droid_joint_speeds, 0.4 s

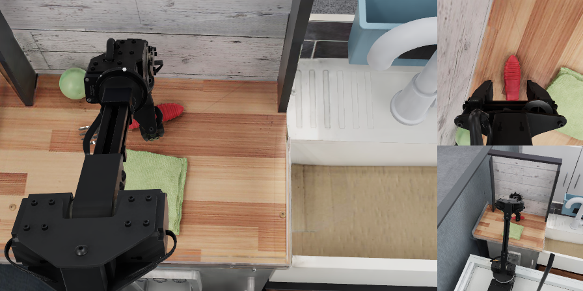R joints 7 31 3 4 53 -108, 379 48 159, 3 0 -100, -92 -38 -2, 48. Camera 82 -69 904, 33 3 -94, 9 -100 0

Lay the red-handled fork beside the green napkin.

[0.00, 0.05, 0.01, 0.00, -0.06, 0.00, 0.00]
